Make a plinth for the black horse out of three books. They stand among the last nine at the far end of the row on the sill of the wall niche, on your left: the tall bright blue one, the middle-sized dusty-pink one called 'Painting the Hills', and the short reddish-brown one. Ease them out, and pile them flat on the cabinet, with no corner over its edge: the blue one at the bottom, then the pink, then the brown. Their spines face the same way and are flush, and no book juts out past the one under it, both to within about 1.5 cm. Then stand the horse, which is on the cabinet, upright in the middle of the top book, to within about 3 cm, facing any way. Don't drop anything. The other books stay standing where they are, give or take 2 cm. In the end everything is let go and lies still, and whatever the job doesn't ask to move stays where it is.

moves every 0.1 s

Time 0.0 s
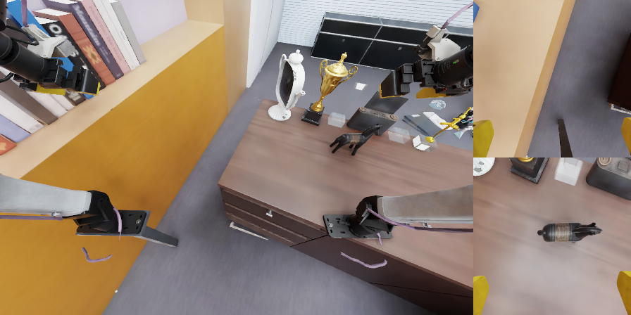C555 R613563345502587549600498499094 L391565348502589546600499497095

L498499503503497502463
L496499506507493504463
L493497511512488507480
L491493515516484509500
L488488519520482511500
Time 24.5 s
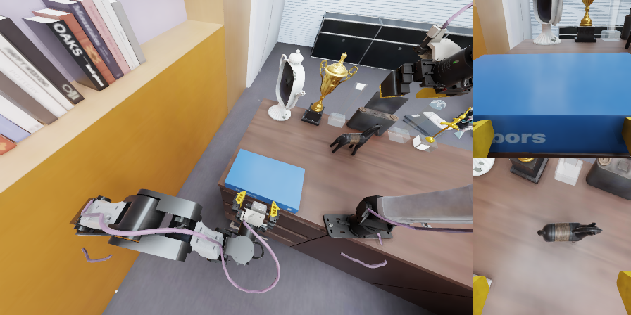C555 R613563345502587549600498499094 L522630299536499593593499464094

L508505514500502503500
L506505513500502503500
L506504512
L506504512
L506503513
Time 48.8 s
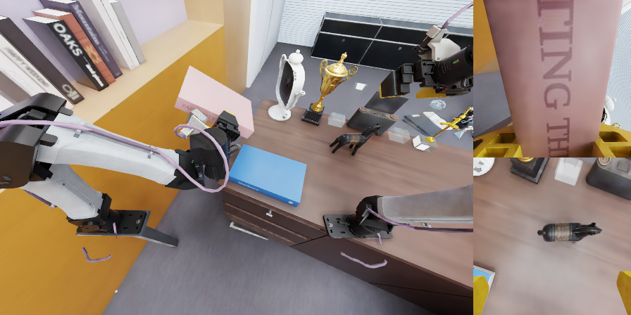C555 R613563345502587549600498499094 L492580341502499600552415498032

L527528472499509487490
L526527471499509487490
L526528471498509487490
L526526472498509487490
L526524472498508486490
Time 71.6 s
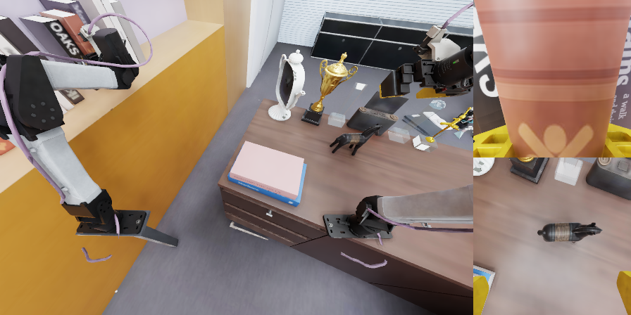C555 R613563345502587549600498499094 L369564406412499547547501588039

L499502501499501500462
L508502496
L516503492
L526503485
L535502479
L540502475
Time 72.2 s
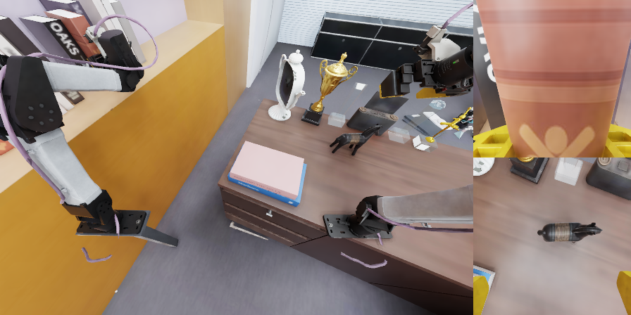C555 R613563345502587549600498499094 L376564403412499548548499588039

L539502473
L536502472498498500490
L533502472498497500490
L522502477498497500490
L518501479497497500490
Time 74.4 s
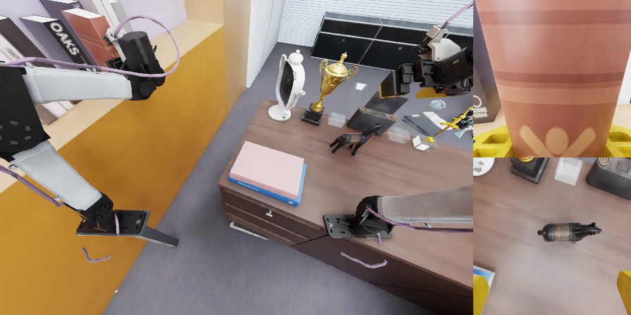C555 R613563345502587549600498499094 L399560389414500551551501586039

hold
hold
L500502500
L500502500
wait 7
L507493497501504500490
L515486493501507499490
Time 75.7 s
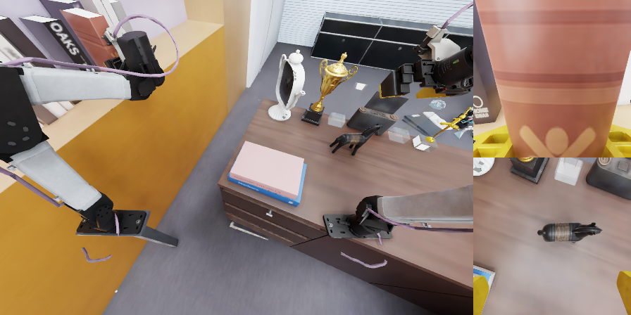C555 R613563345502587549600498499094 L400561389415500552552502585039

L527483487504512497490
L536481483508516494490
L528487487508513494490
L529498488508513493490
L532506489509514492490
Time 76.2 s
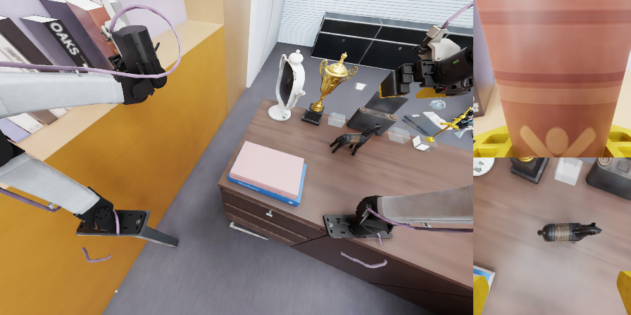C555 R613563345502587549600498499094 L411555382424500565565492575039

L529508489508512493490
L534504487510514491490
L534500485512514488490
L529499486512513488490
L532498484512514486490
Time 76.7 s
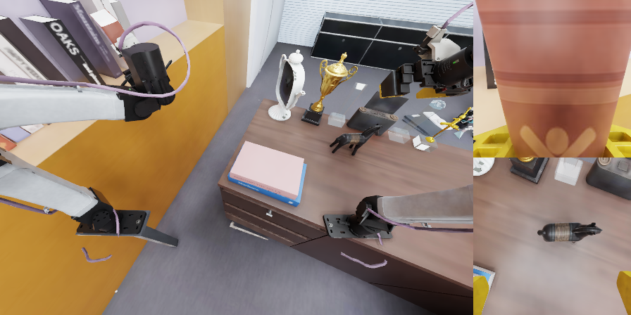C555 R613563345502587549600498499094 L425559375438501578577481561039

L534500484512514485490
L530501486511512486490
L533503484510513486490
L534504483510513485490
L531502484509512485490
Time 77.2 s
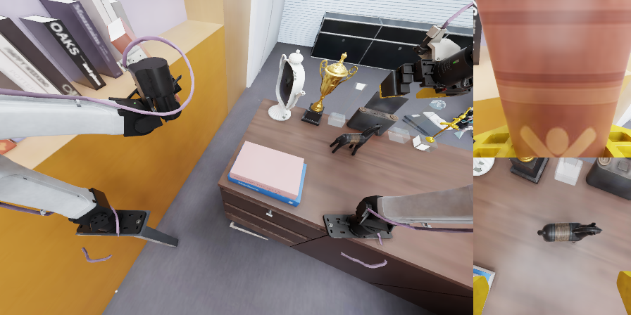C555 R613563345502587549600498499094 L438562368452501588582466545039

L534501482510513484490
L534502481509513483490
L532503482508512484490
L534503481508512483490
L534504481507512482490
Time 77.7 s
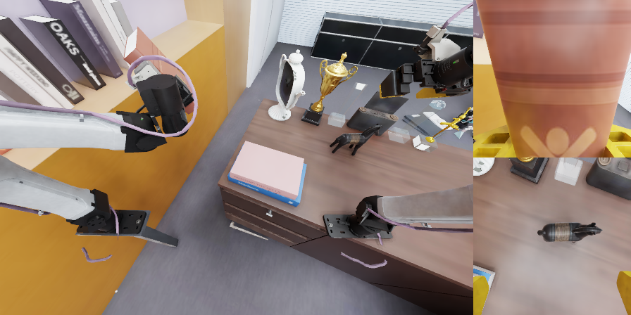C555 R613563345502587549600498499094 L451565360468500595582450528039

L533505481506512483490
L534507480505512483490
L535509480505512483490
L536510481504511484490
L538513480503511484490
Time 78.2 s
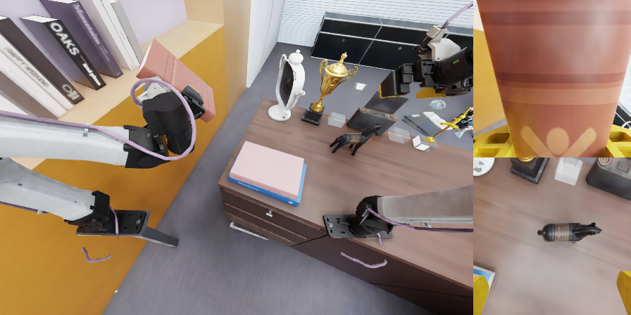C555 R613563345502587549600498499094 L464567350484500599574434512039

L538516479503511484490
L537515479502511484490
L537516478502511483490
L537515478501510483490
L537515477501510483490
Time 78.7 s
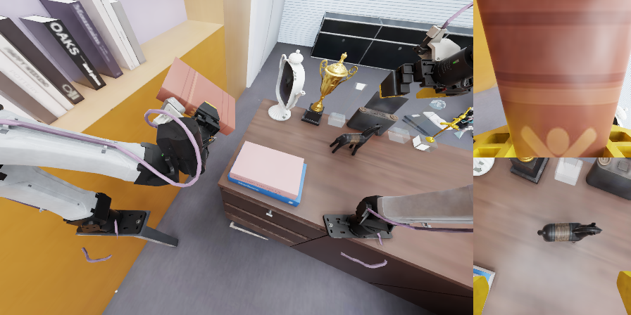C555 R613563345502587549600498499094 L479573340500500600563422500039

L537516477500510483490
L537515477500510482490
L537513477500509481490
L539512476499509481490
L540510475499509480490
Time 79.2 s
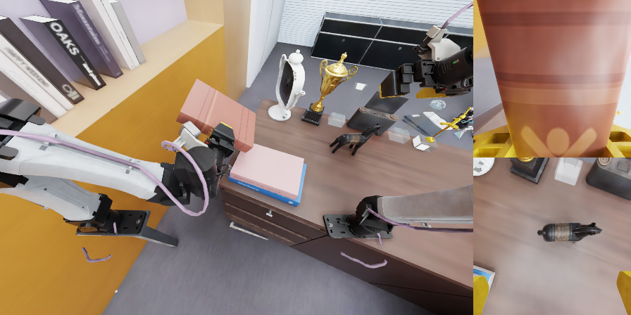C555 R613563345502587549600498499094 L492581329513501599550413494039

L539509475498509480490
L538511475498508480490
L538513475497508481490
L538513475497508481490
L537514474496507482490
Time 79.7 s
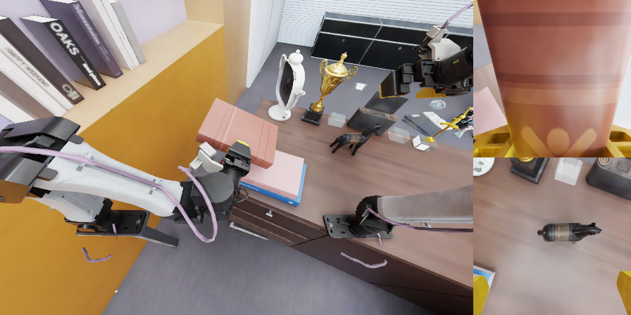C555 R613563345502587549600498499094 L505587318524500597532405492039

L537514473496507482490
L536515473496507482490
L535518473496506482490
L534520474495505483490
L532518476495504484490
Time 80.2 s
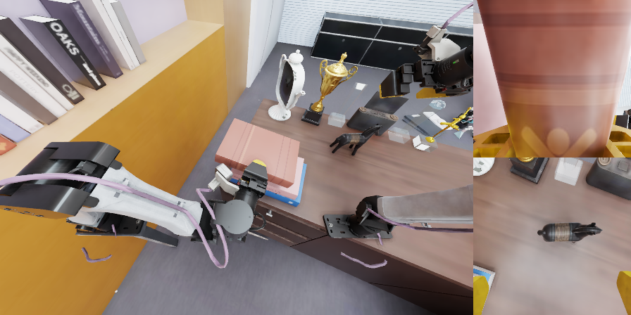C555 R613563345502587549600498499094 L518594307533500594514401495039

L527523480496503486490
L521529484497502488490
L514526490497501491490
L507525495498500494490
L504520499499499494490
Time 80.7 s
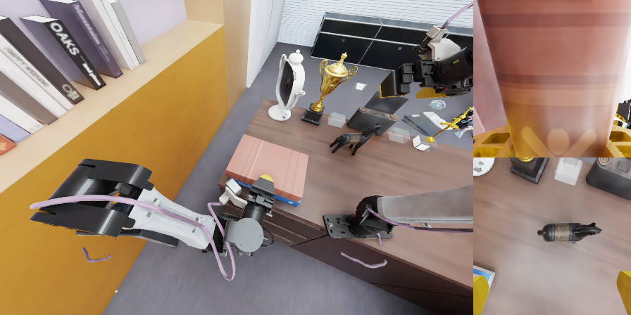C555 R613563345502587549600498499094 L524603302537500593505400498039

L504521500499499495490
L503520500499499497490
L503517500
L502513500500499497490
L502515500
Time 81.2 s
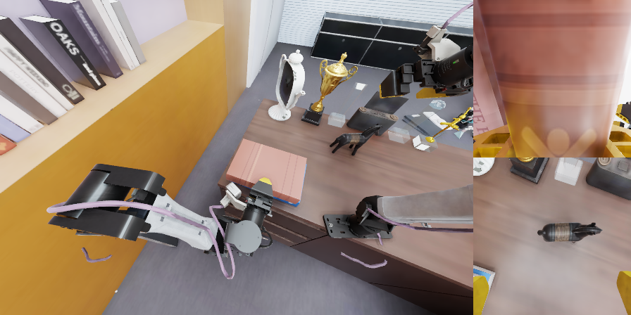C555 R613563345502587549600498499094 L524608302537500593502400499039

L502516500
L502515500
L502513500
L502513500
L502511500
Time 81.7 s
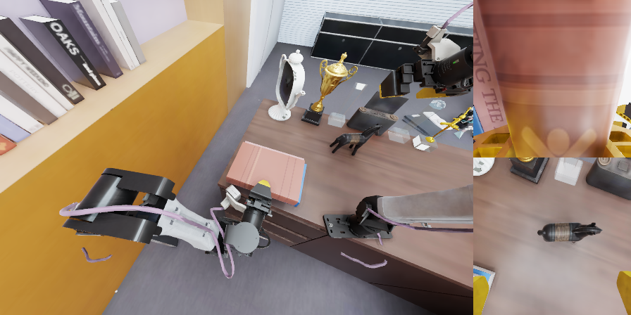C555 R613563345502587549600498499094 L524612302537500593501400499039

L503509500
L503507500
L502507500
L502507500
L502507500
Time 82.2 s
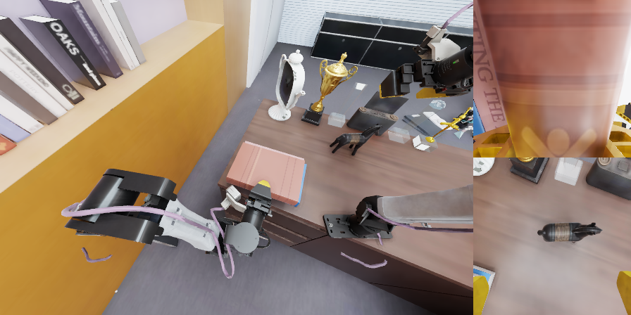C555 R613563345502587549600498499094 L524612302537499593501400499039

L502507500
L502507500
L502507500
L502507500
L501504500
hold
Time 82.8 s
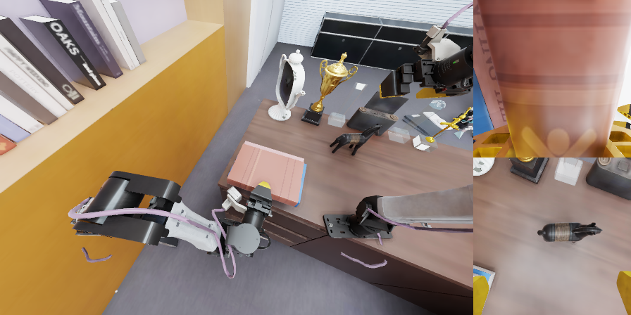C555 R613563345502587549600498499094 L524614302536499593502400499039

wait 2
L500500500499501499490
L499501500499502500490
L499506500
L499510500
L498510501500502500540
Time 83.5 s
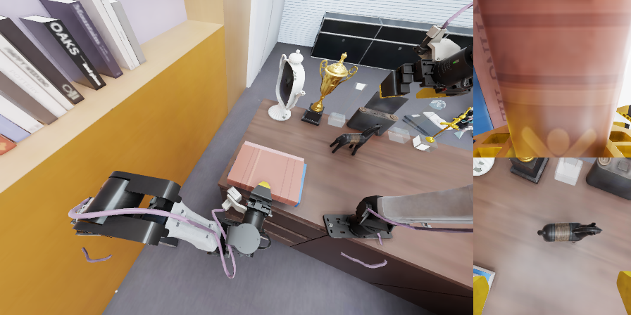C555 R613563345502587549600498499094 L524615302536499593501400499041

L498509501500502501540
L498508500500502501540
L499508500500502502516
L499509500500502503512
L499509500500502503505
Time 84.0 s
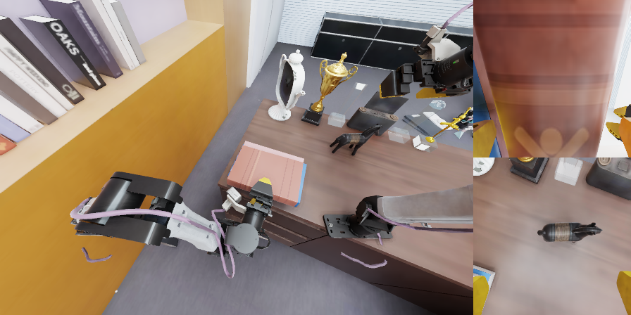C555 R613563345502587549600498499094 L524615302536499593498400499091

L499509500500502503500
L499509500500502503500
L499509500500502503500
L493506489500501503500
L488502478500500503500
L484499469500498503500
L482494465500496501500
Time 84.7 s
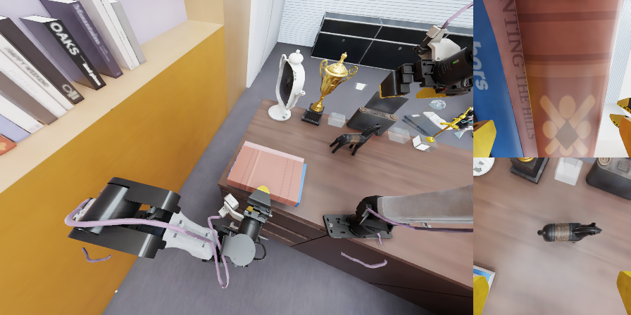C555 R613563345502587549600498499094 L522617295539500592502400499091

L485491479508495521500
L488490493516495541500
L492490503522495558500
L493491506525496567500
L495491505527496572500
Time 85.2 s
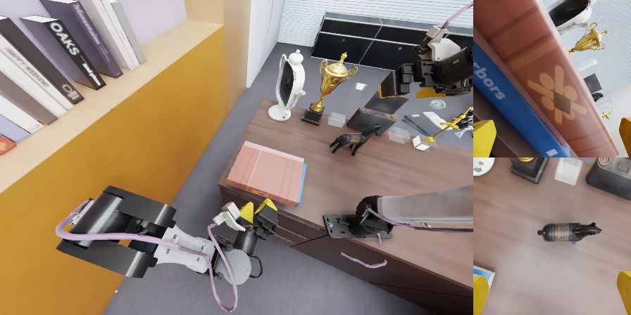C555 R613563345502587549600498499094 L520617289538499593551417479091

L495491505528497575500
L496491505528497576500
L496492504528497577500
L497492505521497556500
L497492506513497535500
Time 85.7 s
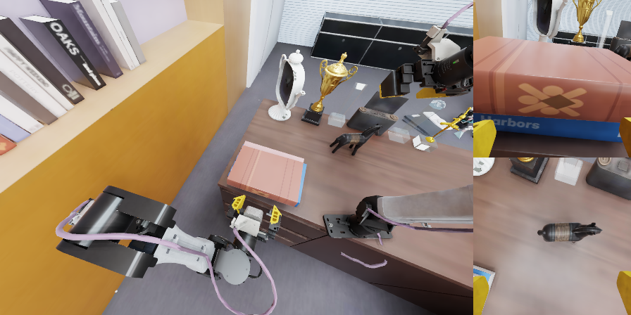C555 R613563345502587549600498499094 L519616290538499593592490462091

L499492509506497517500
L500493513503498508500
L503493519502498504500
L505492524
L508491526
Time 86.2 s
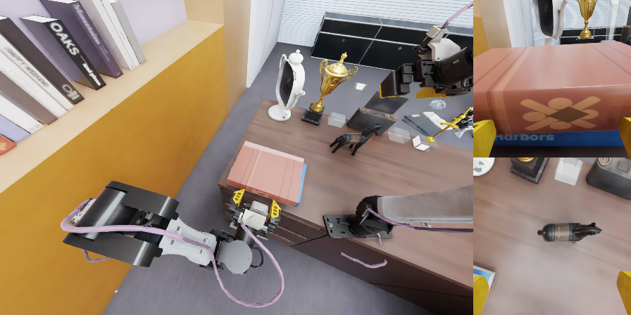C555 R613563345502587549600498499094 L519616295535499594594502465091

L511492524
L511492519
L511493516
L509494513
L509495512
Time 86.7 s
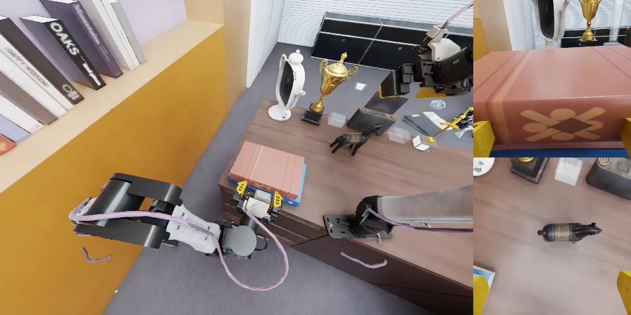C555 R613563345502587549600498499094 L522615302535499594594502465091

L508495512
L507496510
L506496510
L506497511
L506497510
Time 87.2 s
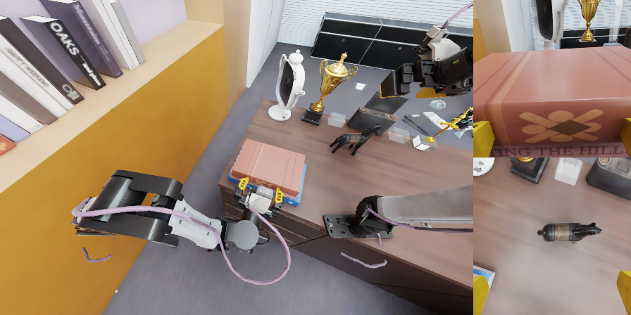C555 R613563345502587549600498499094 L523615304535499594594503465091

L505497509
L504497506
L503498504
L503498504
L503498504
L503498504
L503498504
L503498503
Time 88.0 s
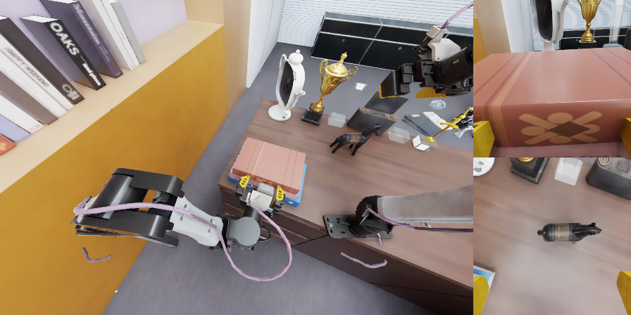C555 R613563345502587549600498499094 L524614306535499594593502465091

L502499502
hold
hold
hold
R500504502498505501485 L498499493
R500508504496509503485 L495499486
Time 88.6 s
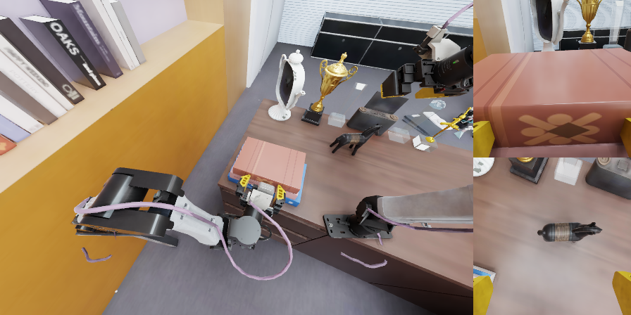C555 R613563345502587549600499497084 L524614306535499594594502465091

R501515508494516505492 L491496474
R500520510491521506500 L486492464
R500522511490525506500 L482486458
R501523510490527506500 L479478460
R502522508491529505500 L481473472499496498500
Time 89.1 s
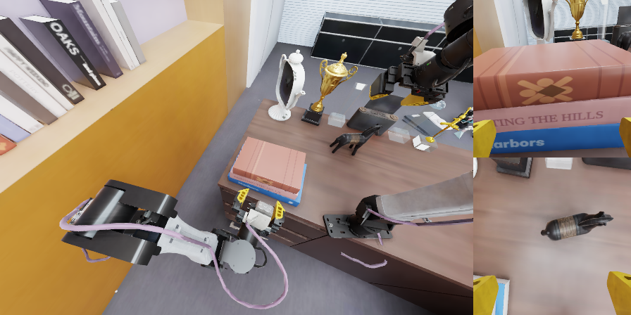C555 R612570349506592539596505474080 L522614292539499592592504461091

R502521507492530504500 L483472481499495497500
R501521506492530503500 L486479491499496498500
R501523506492531502500 L488487497500496499500
R500523505492531500500 L490492498500497500500
R500523504492531499500 L491492498
